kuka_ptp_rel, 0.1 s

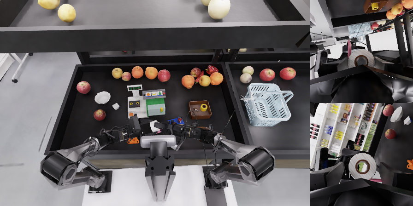R joints 28 76 -24 -59 -51 -74, 207 -17 307, 32 94 -16, 30 -26 -92, 71. L joints -30 79 -25 59 -52 -23, 207 11 299, 30 -93 -19, 94 26 22, 54. Camera -160 -4 1084, 54 0 -84, -3 -100 -2

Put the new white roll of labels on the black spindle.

R: PTP_REL {A1 0.60, A2 0.51, A3 -0.20, A4 0.82, A5 0.17, A6 -0.60}
R: GRIP(71.9)
L: GRIP(12.7)
